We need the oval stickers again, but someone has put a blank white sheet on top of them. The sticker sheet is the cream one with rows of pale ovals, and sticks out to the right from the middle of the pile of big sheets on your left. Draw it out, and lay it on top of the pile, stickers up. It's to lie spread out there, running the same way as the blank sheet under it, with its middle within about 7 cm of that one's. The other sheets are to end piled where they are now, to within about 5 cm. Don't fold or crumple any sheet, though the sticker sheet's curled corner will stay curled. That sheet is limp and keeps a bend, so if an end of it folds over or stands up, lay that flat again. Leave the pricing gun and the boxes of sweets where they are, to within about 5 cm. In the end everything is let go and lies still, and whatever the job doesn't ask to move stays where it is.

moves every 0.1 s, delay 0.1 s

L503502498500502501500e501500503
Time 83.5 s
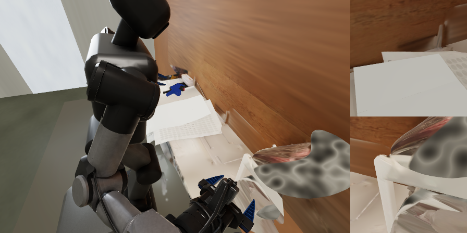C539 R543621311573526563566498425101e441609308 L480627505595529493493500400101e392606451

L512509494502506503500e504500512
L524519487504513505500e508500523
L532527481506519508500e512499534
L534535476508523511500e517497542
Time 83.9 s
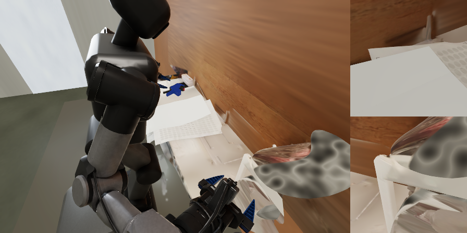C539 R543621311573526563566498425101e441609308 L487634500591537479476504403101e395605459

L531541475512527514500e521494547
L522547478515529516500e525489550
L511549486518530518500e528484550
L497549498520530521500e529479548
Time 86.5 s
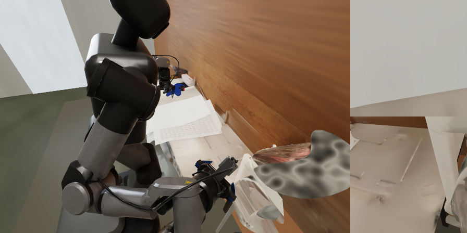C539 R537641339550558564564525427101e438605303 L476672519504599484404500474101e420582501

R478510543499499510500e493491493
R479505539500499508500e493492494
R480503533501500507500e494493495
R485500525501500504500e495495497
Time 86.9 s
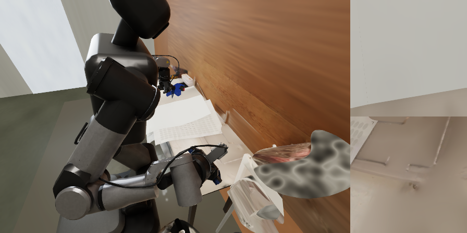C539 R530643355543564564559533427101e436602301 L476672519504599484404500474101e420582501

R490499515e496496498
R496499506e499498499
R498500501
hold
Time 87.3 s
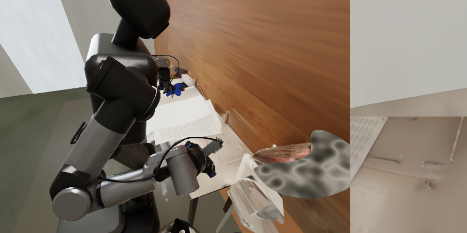C539 R527643358541564564559535427101e435601300 L476672519504599484404500473101e420582501

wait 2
R500501503501500501500e502502500
R501505510503501504500e508506502
R503511521506501508500e516513506
R503515533508500511500e523519510
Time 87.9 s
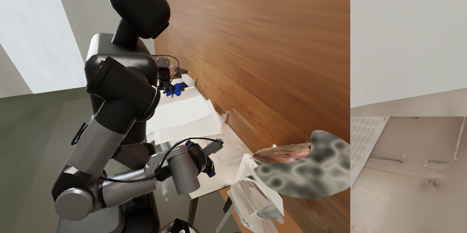C539 R527646362538564566556541428101e438604302 L476672519504599484404500473101e420582501

R503517545510500514500e530523515
R501518556510499517500e537525519
R497519565508497519500e544525523
R493517572506495520500e549523527
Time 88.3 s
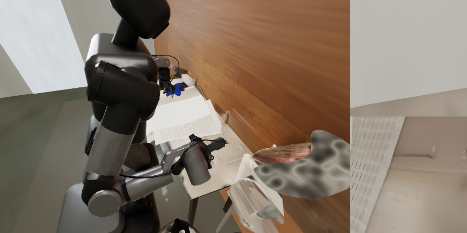C539 R527654383523563574543562434101e452612309 L476672519504599484404500473101e420582501

R488516575503493521500e553519531
R483515574498491520500e556514535
R479514569493490517500e556508537
R478514560489490514500e554502539
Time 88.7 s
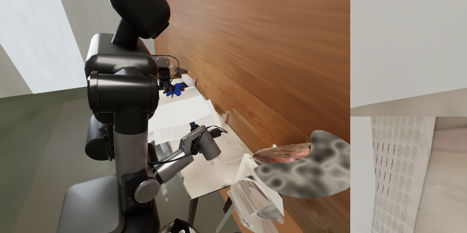C539 R520662411496568573528571436101e472617321 L476672519504599484404500473101e420582501

R479515549484491510500e552496540
R485516537481493506500e549491539
R491515526480494502500e544487538
R499515515479496498500e538484535
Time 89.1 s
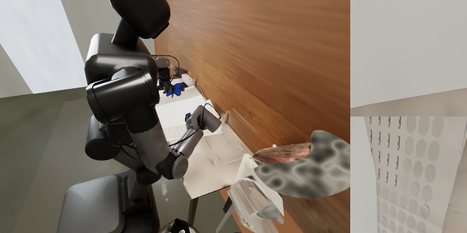C539 R514669426481583552525556421101e491615336 L476672519504599484404500473101e420582501

R506512508481498494500e532483531
R512509503483500492500e526483527
R514506500486501493500e520485523
R513503500490501494500e515488517
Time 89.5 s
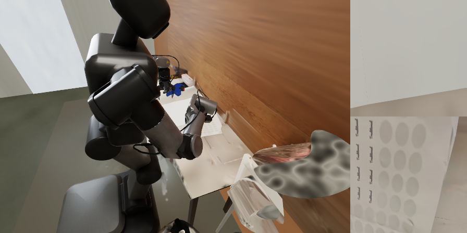C539 R517674428489595530528532410101e502610346 L476672519504599484404500473101e420582501

R509501499494501496500e509492510
R503500500497500498500e503496505
hold
hold
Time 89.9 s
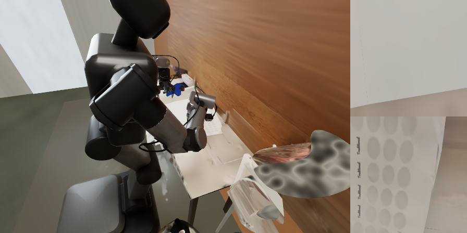C539 R520674428492597525529526408101e505607350 L476672519504599484404500473101e420582501

hold
hold
R500502500500500500460 L500501499500500500460
R500503499500500500460 L500503498500500500460
R500504499500500500460 L500504497499500500460
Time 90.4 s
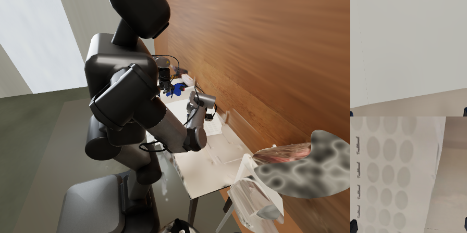C539 R520674428492597525529526408067e506607350 L476672519504599484404500474068e420581501

R500504499500500500471e508496496 L501505497499500500476e502492504
R500504499500500500483e509495496 L501504497500500500488e503489506
R503504497500499499494 L498503500
R502504498 L499504498
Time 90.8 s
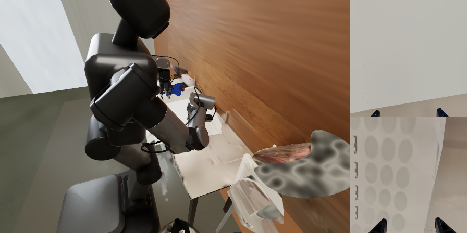C539 R519676428492597525529526408038e507606349 L477673518504599484404500474045e420580502

R501504498 L500504498
R500504498 L500505498
R500504498 L500505498e503496502
R501504498 L500505498e503495503
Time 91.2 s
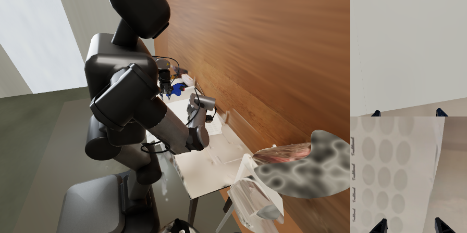C539 R520677427492596525529526408038e507606348 L477675517505599484403500474045e421580502

R501505498e505497498 L499504500
R501505498e505497498 L499504499
R502504497 L500505499
R501503498 L500505498
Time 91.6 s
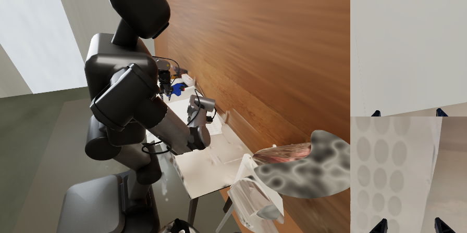C539 R520679427492596525529526408038e508605348 L477676517504599484403500474045e421579502

R501502499 L500505499
R501502499 L500505499
L499505499
L500505499
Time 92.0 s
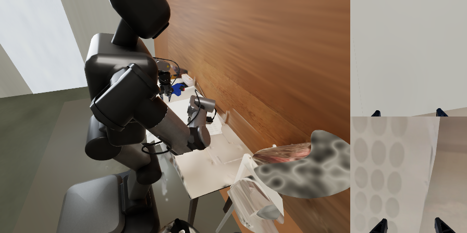C539 R520679427492597525529526408038e508605348 L477678517504599484404500474045e422580502

L500505500
L500505499
L500505499e503498501
L500505499e503499501
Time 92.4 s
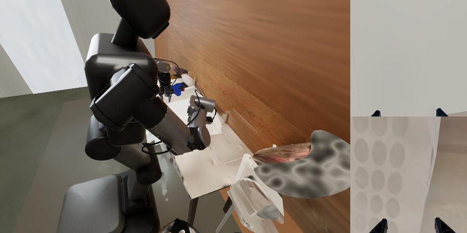C539 R520679427492596525529526408038e508605348 L477680516505599484403500474045e422581502

L498503502
L499504501
L500505499
L500505499
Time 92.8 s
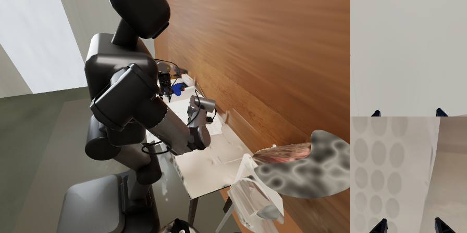C539 R520679427492596525529526408038e508605348 L477681517504599484404500474045e423581502

L499504500
L499504500
L500505499
L500505499
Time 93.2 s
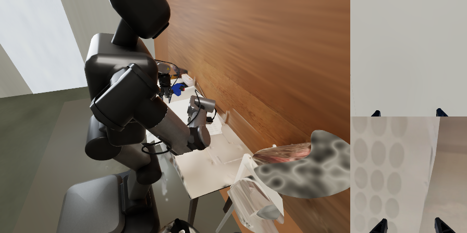C539 R520679427492596525529526408038e508605348 L477683517504599484404500474045e423582501

L500504499
L500504500
L500505500
L499505499
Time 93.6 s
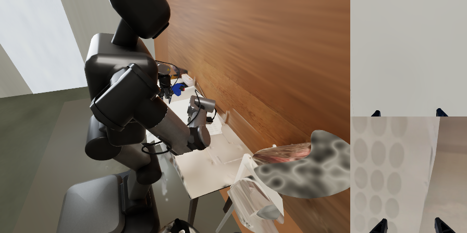C539 R520679427492596525529526408038e508605348 L477684517504599484404500474045e424583501

L499504499
L499504499
L500505500
L500505500
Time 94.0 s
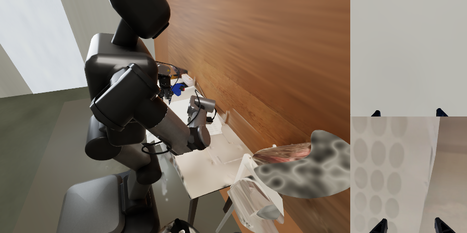C539 R520679427492596525529526408038e508605348 L477685517504599484404500474044e424584501

L500504499
L499504499
L500500500
hold
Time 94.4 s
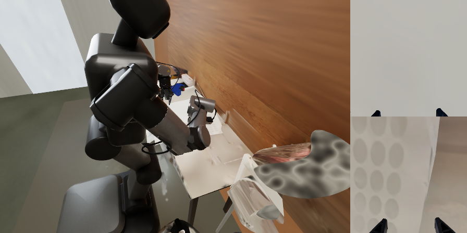C539 R520679427492596525529526408038e508606348 L477686517504599484403500474044e425584500

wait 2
R500502500
R500503500
R499504500
R499504501
R499504501
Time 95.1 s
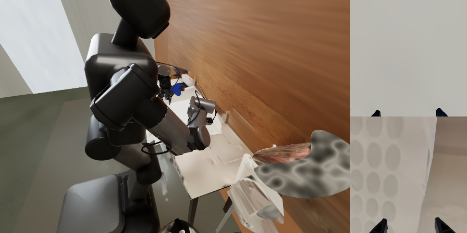C539 R520681426492597525529526408038e508606348 L477686517504599484403500474044e425584500

R499503501
R499503501
R498503502
R498503502
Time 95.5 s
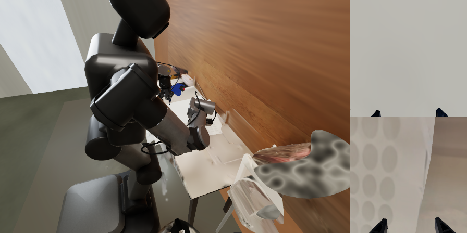C539 R520682426492597525529526408038e507606348 L477686517504599484404500474044e425584500

R498503502
R499504501
R499503501
R499503501
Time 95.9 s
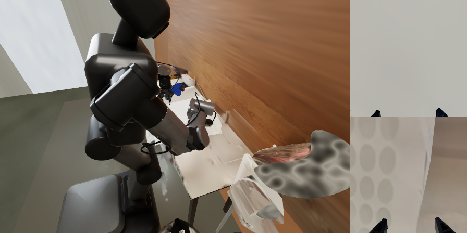C539 R520684426492597525529526408038e507606348 L477686517504599484404500474044e425584500

R499503502
R499503502
R498503502
R498504502
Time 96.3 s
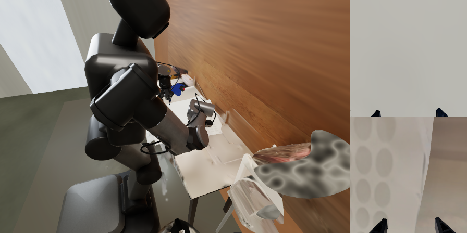C539 R520685426492597525529526408038e507606349 L477686517504599484404500474044e425584500

R499504501
R499504501
R499503501
R500500500
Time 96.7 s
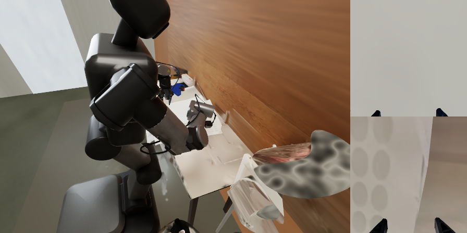C539 R520686427493596525529526408038e506606349 L477686517504599484404500474044e425584500

R500500500
hold
hold
R500501500500500500461 L500501500
R500502500500500500461 L500502500
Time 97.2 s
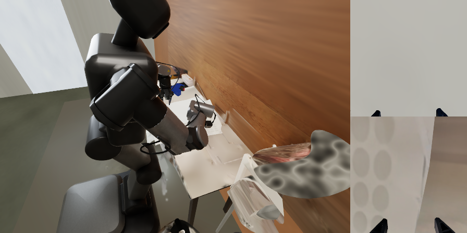C539 R520687426492597525529526408023e506606349 L477686517504599484404500474044e425584500

R499501501500500500476 L500502500
R499501500500500500490 L500502499
R499501500500500500490
R499501500500500500490
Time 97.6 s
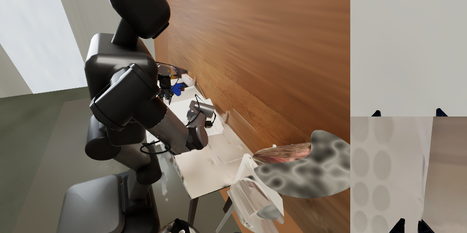C539 R520687426493596525529526408010e506607349 L477686517504599484404500474044e425584500

hold
hold
hold
hold
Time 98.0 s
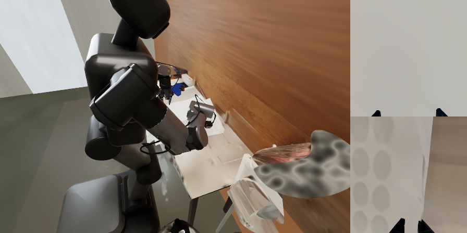C539 R520687426493596525529526408010e506607348 L477686517504599484404500474044e425584500

R502500495 L500502499
R504499489499499500490 L500502499
R507499484 L500503499
R508500483498500499491 L500503499
R508500483 L500503499
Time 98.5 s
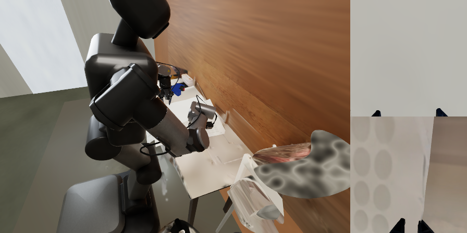C539 R522686423492597525530526408009e507607346 L477686517504599484404500474044e425584500

R508500483497500499491 L500503499
R509500483 L500503499
R509499484 L499503499
R508499484498500499491 L499503499
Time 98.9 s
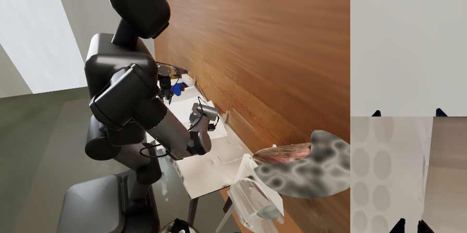C539 R524686417493597523531524408009e508606342 L477686517504599484404500474044e425585500

R508500484 L499503499
R508500485 L499503499
R508500484499499500491 L499503499
R508499485498499500491 L499503499
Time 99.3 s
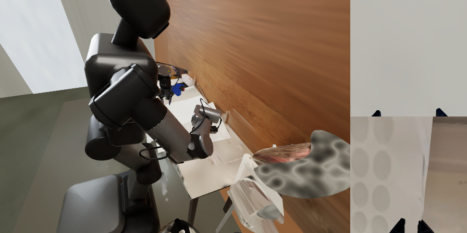C539 R526687411493598521532522408009e509606338 L477686517504599484404500474044e425585500

R508499485 L499503499
R508499486499500499491 L499503499
R508499486 L499503499
R508499486498500499491 L499503499
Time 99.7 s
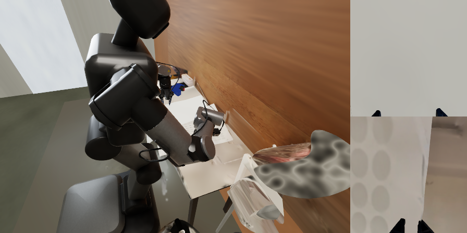C539 R529687406494598519533520408009e510605334 L477686517504599484404500474044e425585500

R508499486 L499503499
R508499486 L499503499
R508499485499499499491 L499503499
R508499486 L499503499
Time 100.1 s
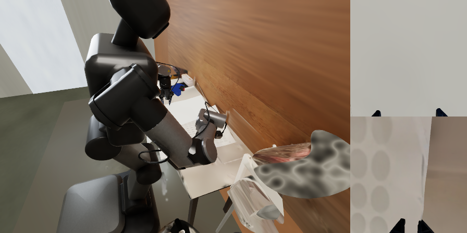C539 R531687400494598517534518408009e510605331 L477686517504599484404500474044e425585500

R508498487499500499491 L499503499
R508498486498500500491 L499503499
R508498487e508492491 L499503499
R509499487e508491490 L499503499
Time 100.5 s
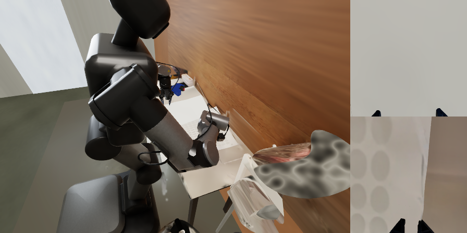C539 R533687395494599515534517407009e511603327 L477686517504599484404500474044e425585500

R510499485498500498491 L499503499
R509498486 L499503499
R507498487499499499491 L499503499
R507499486 L499503499
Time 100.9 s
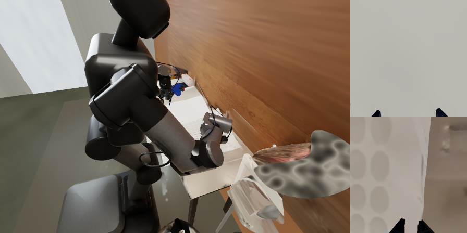C539 R536687389495599513535514407009e513601324 L477686517504599484404500474044e425585500

R508499487499499499491 L499503499
R508499487e507491491 L499503499
R507498488e507490491 L499503499
R506498491 L499503499
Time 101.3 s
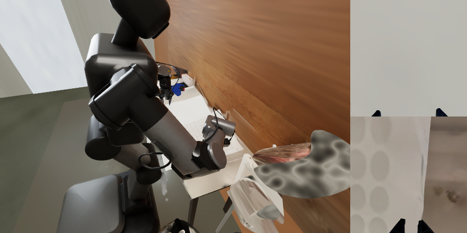C539 R538687383496599512536513407009e514599321 L477686517504599484404500474044e425585500

R505498494499500499491 L499503499
R505498493 L499503499
R506498491499499499491 L499503499
R506498491 L499503499
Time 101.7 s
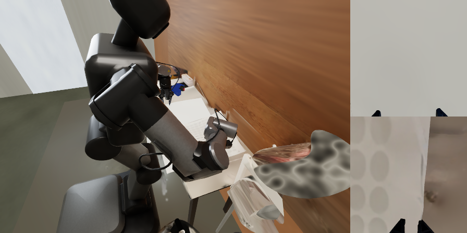C539 R540687380496599511536511408009e515598319 L477686517504599484404500474044e425585500

R505498493 L499503499
R505498494499500500491e506492497 L499503499
R505498495e507492497 L499503499
R506498494 L499503499
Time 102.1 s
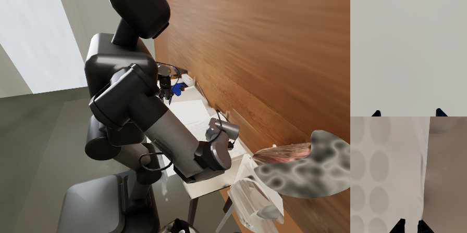C539 R541687378496599510537510408009e516596317 L477686517504599484404500474044e425585500

R505499495 L499503499
R504499496 L499503499
R503499496 L499503499
R503499496 L499503499
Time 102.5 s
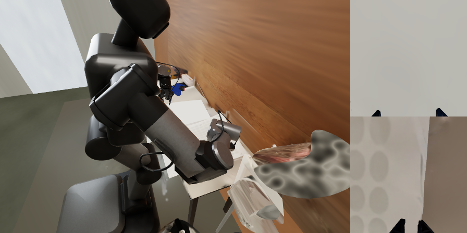C539 R542687375496599509537510408009e516595316 L477686517504599484404500474044e425585500

R503498497500500499491 L499503499
R504498497e505494498 L499503499
R504498497e505493498 L499503499
R505498496 L499503499
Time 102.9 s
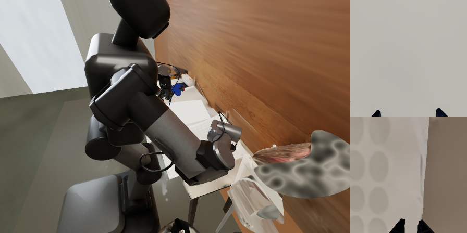C539 R542687374497600509537510408009e517594315 L477686517504599484404500474044e425585500

R504498497499500499491 L499503499
R504498497 L499503499
R503498497 L499503499
R503498497 L499503499
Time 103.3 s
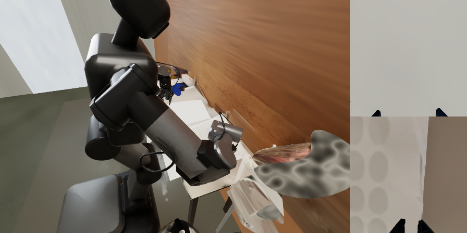C539 R543687372497600508537508407009e517593314 L477686517504599484404500474044e425585500

R502499499 L499503499
R502499500 L499503499
R502499501 L499503499
R501499501 L499503499
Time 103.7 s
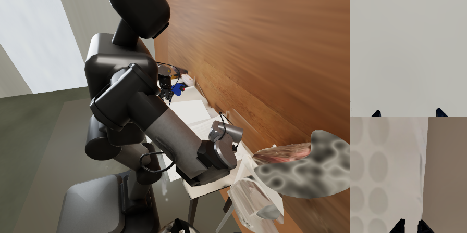C539 R544686372497600508537509408009e517593314 L477686517504599484404500474044e425585500

R501498501 L499503499
R501498501 L499503499
R501498501 L499503499
L499503499
L499503499
L499503499
R501500500500499500530 L499503499
R501500500500499500530 L499503499
R500500500500500500522 L499503499
L499503499
L499503499
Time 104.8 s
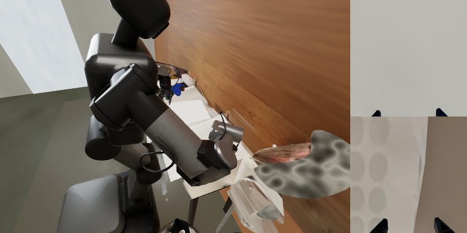C539 R544686372497600508537509408038e518593314 L477686517504599484404500474044e425585500

L499503499
L499503499
R499489499503499499500 L500492497499492501491
R499478499506498497500 L502481495497484501491
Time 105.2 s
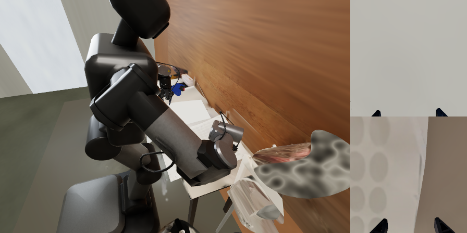C539 R544685372498599510538510408038e517591311 L477686517504598483405499468040e425584501

R497474499508498496500 L505474493497482501495
R494474499508498496500 L506474492497482502500
R491475497508499496500 L508476488497482501500
R490475497508499496500 L509477488498482501500
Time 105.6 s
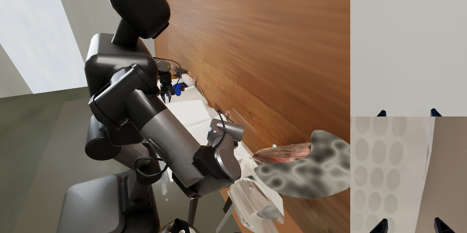C539 R542674372504598521542518411038e515586301 L480675513508598480418495443036e422579502

R488476495507498497500 L509478486497483501500
R488476495507498496500 L509478486497483501500
R486477495508498496500e481489474 L510479485497482502500
R484478495508498497500e479489474 L510480485497482502500e499485505
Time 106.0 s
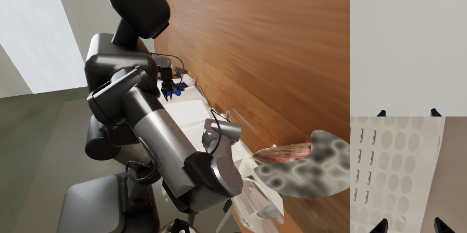C539 R537663371508594532546525415038e509580290 L484666507511597479437490423036e420575504

R483480494507499497500 L511480484497482501500e499484505
R482480493507498496500 L511480484498483501500
R488489495504499498500 L506489490498491500500
R495498497 L502496498
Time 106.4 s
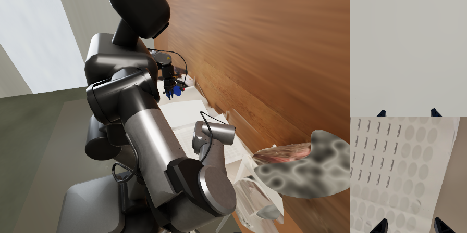C539 R531656369512591541549531418038e503575282 L488659501515596478456486411036e420571505

hold
hold
L500501499500499501500e501501500
L502504496500497501500e502505499
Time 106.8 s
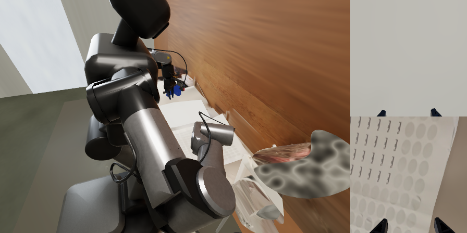C539 R531656369512591541549531418038e502574281 L488659501514596478457486411036e420572505

L506509491499494501500e504511497
L509513484498492502500e506517496
L512516480498490502500e508521494
L516518476498488502500e510524492
